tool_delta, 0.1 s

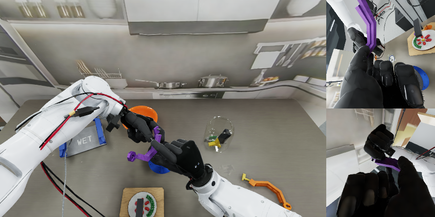R -22 438 273, -96 16 22, 7 92 -39, 28, tips -21 -132 176, -22 -177 176, -13 -137 112, 1 -131 102, 13 -132 90. L -20 430 306, 64 -23 -73, 52 83 20, 7, tips 9 139 179, 4 162 176, 2 139 117, 13 138 106, 27 128 86. Camera 696, 0 70 71, 100 1 0

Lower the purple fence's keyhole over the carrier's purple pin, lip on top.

R498499504500500500490t501500500i502503499r500500500 L500500500500500500493t500500500i500500500r500500500
